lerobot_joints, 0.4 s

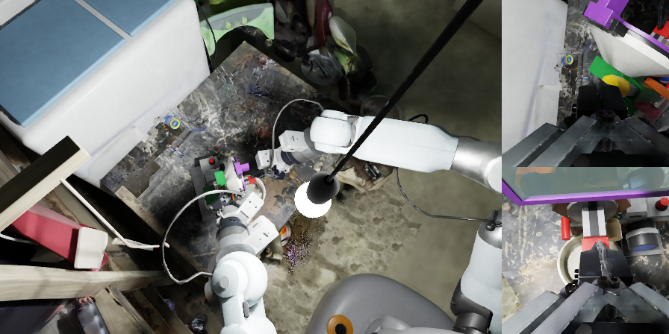R joints 88 55 -135 84 111 -21 -36, 626 -219 210, 45 45 -77, 70 -71 0, 0. L joints 107 75 -90 -76 -69 20 30, 654 -127 330, 54 -54 -64, -75 4 -66, 0. Camera 483 17 1099, 17 -28 -94, -85 -53 0
{"right_j1.pos": 88.5, "right_j2.pos": 55.4, "right_j3.pos": -135.0, "right_j4.pos": 84.4, "right_j5.pos": 111.5, "right_j6.pos": -21.3, "right_j7.pos": -35.6, "right_grip.pos": 0, "left_j1.pos": 106.9, "left_j2.pos": 74.9, "left_j3.pos": -89.8, "left_j4.pos": -75.5, "left_j5.pos": -68.9, "left_j6.pos": 20.1, "left_j7.pos": 30.3, "left_grip.pos": 0}

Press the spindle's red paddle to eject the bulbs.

{"right_j1.pos": 87.4, "right_j2.pos": 54.8, "right_j3.pos": -135.1, "right_j4.pos": 85.0, "right_j5.pos": 111.1, "right_j6.pos": -19.6, "right_j7.pos": -34.8, "right_grip.pos": 0, "left_j1.pos": 106.9, "left_j2.pos": 74.9, "left_j3.pos": -89.8, "left_j4.pos": -75.5, "left_j5.pos": -68.9, "left_j6.pos": 20.1, "left_j7.pos": 30.3, "left_grip.pos": 0}
